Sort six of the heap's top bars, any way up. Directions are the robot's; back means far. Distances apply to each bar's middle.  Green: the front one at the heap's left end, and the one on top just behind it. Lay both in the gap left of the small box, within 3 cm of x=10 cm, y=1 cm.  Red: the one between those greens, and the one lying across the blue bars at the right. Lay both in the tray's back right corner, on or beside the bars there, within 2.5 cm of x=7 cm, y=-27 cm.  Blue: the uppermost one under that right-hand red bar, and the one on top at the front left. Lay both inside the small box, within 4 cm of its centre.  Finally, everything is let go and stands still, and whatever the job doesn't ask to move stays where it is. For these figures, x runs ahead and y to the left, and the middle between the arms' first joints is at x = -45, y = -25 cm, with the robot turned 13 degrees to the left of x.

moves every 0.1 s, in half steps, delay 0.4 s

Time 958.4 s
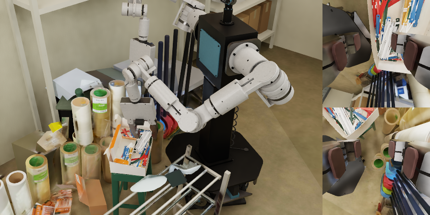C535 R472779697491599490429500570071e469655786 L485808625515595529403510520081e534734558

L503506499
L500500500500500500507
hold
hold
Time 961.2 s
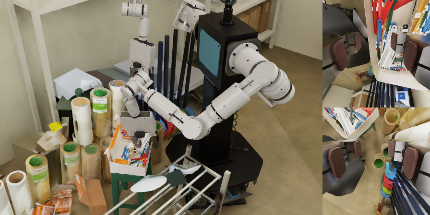C535 R472779697491599490429500570070e469655786 L486821625518593532403512520077e537739554

L500500500500500500506
hold
hold
L500500500500500500506
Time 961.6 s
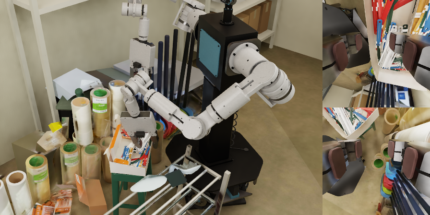C535 R472779697491599490429500570070e469655786 L486821625518593532403512520078e537739554

hold
hold
L500500500500500500506
hold
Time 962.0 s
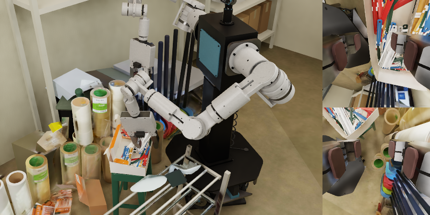C535 R472779697491599490429500570071e469655786 L486821625518593532403512520081e537739554

hold
L500500500500500500505
hold
hold
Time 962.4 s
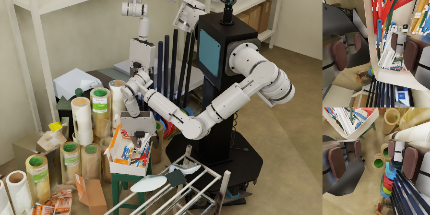C535 R472779697491599490429500570070e469655786 L486821625518593532403512520078e537739554

L500500500500500500506
hold
hold
L500500500500500500505
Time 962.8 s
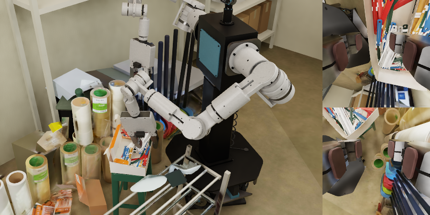C535 R472779697491599490429500570070e469655786 L486821625518593532403512520078e537739554

hold
hold
L499500502500500500506
hold
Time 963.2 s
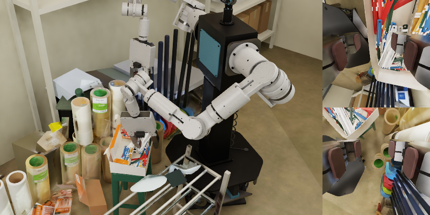C535 R472779697491599490429500570071e469655786 L486821625518593532403512520081e537739554

hold
L500500500500500500505
hold
hold
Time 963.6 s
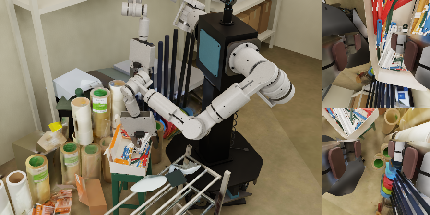C535 R472779697491599490429500570071e469655786 L486821625518593532403512520081e537739554

L501502498500500500505
L501504498
L501504498
L499504497500500500505
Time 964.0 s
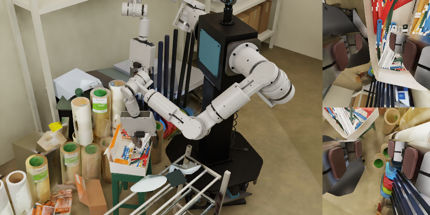C535 R472779697491599490429500570070e469655786 L486821625518593532403512520078e537739554

L499506497
L501506498
L501504498500500500505
L501504498
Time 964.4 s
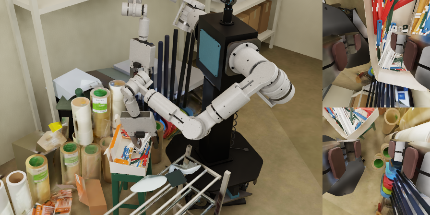C535 R472779697491599490429500570071e469655786 L486822624518593532403512520080e538739554

L501504498
L501504498500502500505
L500506500
L500504500
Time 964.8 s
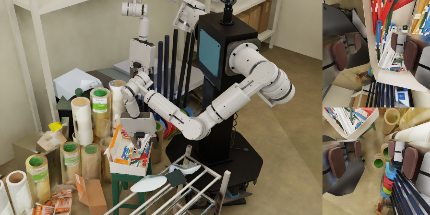C535 R472779697491599490429500570070e469655786 L486822624517593532403511520078e538740554

L500504500500500500505
L501504498
hold
L500502500500500500505
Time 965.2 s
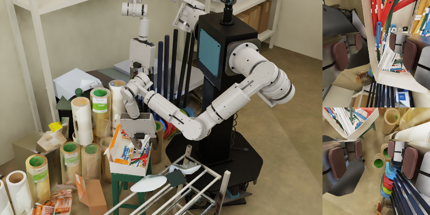C535 R472779697491599490429500570070e469655786 L486823624517593532403511520078e538740553

L500504500
L500504500
L500504500500500500505
L500504500
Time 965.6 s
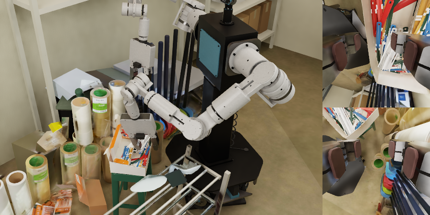C535 R472779697491599490429500570071e469655786 L486824624517593532403511520081e538740553

L500504500
L500504500500500500505
hold
L500504500
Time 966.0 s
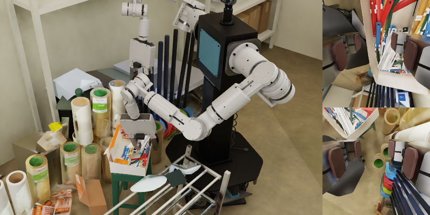C535 R472779697491599490429500570070e469655786 L486824624517593532403511520078e538740554

L500504500500500500505
L500504500
L500504500
L500504500500500500505
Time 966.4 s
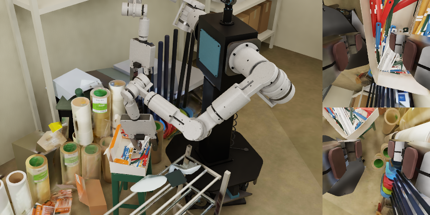C535 R472779697491599490429500570070e469655786 L486825624517593532403511520078e538741554

L501504498
L500504500
L500504500500500500505
hold
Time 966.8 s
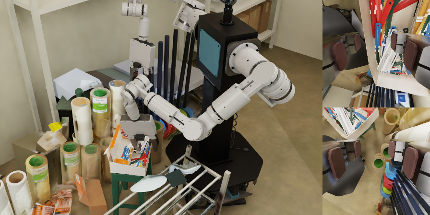C535 R472779697491599490429500570071e469655786 L486826624517593532403511520081e538741554

hold
L502500501500500500505
hold
hold
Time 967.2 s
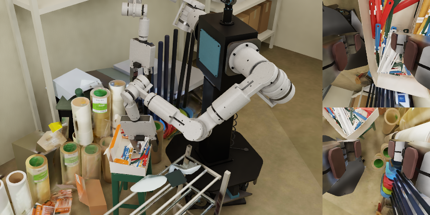C535 R472779697491599490429500570070e469655786 L486827624517593532403511520078e539741554

L500500500500500500507
L502502501
L504502501
L506502502
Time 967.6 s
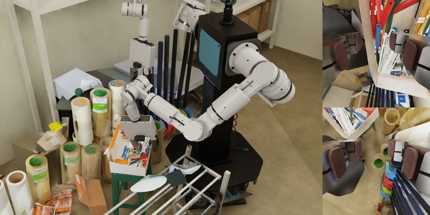C535 R472779697491599490429500570070e469655786 L486827624517593532403511520077e539741554

L506500502
L506500502
L506500500
hold
